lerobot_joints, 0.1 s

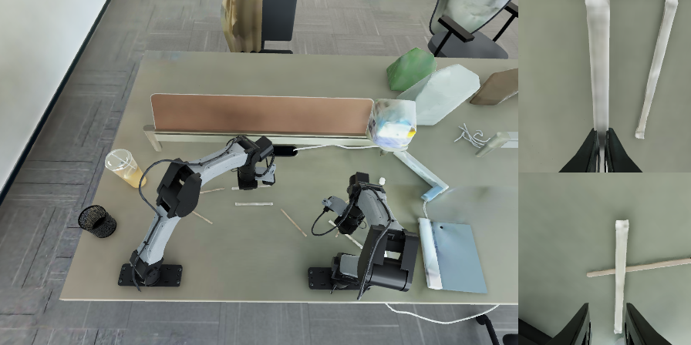R joints -10 74 40 -60 1 -57, 164 -344 55, -7 -1 -100, 73 -69 -5, 28. L joints -44 131 111 -69 -1 40, 323 4 60, 2 1 -100, -99 -10 -2, 8. Camera -180 -26 992, 52 -1 -86, 1 -100 2
{"right_j1.pos": -10.5, "right_j2.pos": 73.9, "right_j3.pos": 39.8, "right_j4.pos": -59.5, "right_j5.pos": 1.2, "right_j6.pos": -57.0, "right_grip.pos": 28, "left_j1.pos": -43.8, "left_j2.pos": 131.3, "left_j3.pos": 110.7, "left_j4.pos": -69.4, "left_j5.pos": -1.0, "left_j6.pos": 40.2, "left_grip.pos": 8}

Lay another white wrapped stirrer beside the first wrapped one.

{"right_j1.pos": -19.4, "right_j2.pos": 70.5, "right_j3.pos": 38.0, "right_j4.pos": -57.9, "right_j5.pos": 0.2, "right_j6.pos": -67.0, "right_grip.pos": 29, "left_j1.pos": -44.5, "left_j2.pos": 135.3, "left_j3.pos": 114.2, "left_j4.pos": -70.2, "left_j5.pos": -0.5, "left_j6.pos": 43.0, "left_grip.pos": 0}
